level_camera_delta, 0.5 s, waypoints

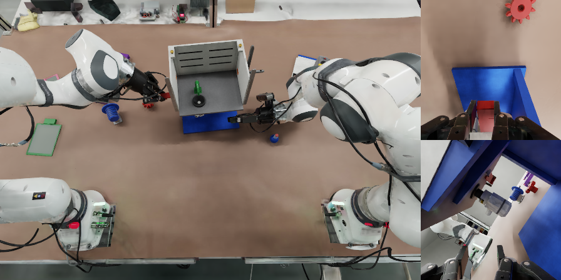R 86 831 398, -98 -6 -17, -15 84 52, 40. L -199 753 471, 49 87 7, -11 -1 99, 24. Camera 935, -1 94 35, 100 1 0

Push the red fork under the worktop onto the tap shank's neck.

R500500500500500500501 L502501503499500500476
